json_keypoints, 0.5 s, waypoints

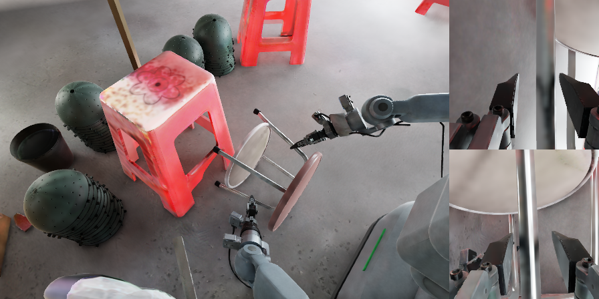R 416 -155 230, 56 50 -66, -9 -76 -64, 35. L 446 52 55, 48 -74 -47, 23 -41 88, 35. Camera 263 439 1029, 36 -43 -83, -77 -64 0
{"right": {"points": [349.2, -214.3, 309.7, 418.7, -133.7, 247.8, 413.7, -175.7, 212.1]}, "left": {"points": [388.6, 140.9, 111.1, 452.6, 40.7, 79.1, 439.7, 63.0, 30.5]}}

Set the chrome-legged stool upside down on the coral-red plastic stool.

{"right": {"points": [360.7, -203.4, 295.8, 430.3, -122.9, 233.9, 425.4, -164.2, 198.7]}, "left": {"points": [399.0, 123.7, 100.5, 462.6, 23.4, 68.5, 449.9, 45.4, 20.5]}}
